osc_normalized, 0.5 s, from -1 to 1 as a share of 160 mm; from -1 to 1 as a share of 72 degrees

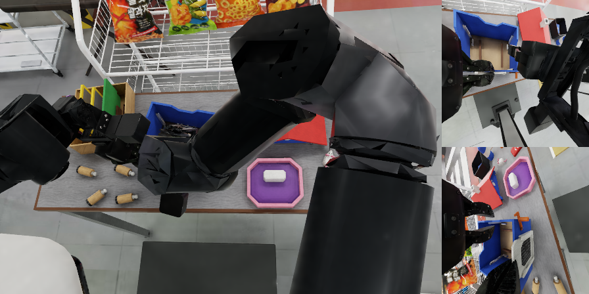R 436 -76 123, 45 -12 -89, 27 96 0, 27. L 375 35 141, -11 -41 -90, -97 26 -1, 5. Camera 135 -192 839, 37 11 -92, 0 -99 -12

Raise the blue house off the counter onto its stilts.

[-0.002, 0.001, -0.268, -0.001, 0.000, 0.001, 0.44, 0.000, 0.000, 0.000, 0.000, 0.000, 0.000, 1.00]
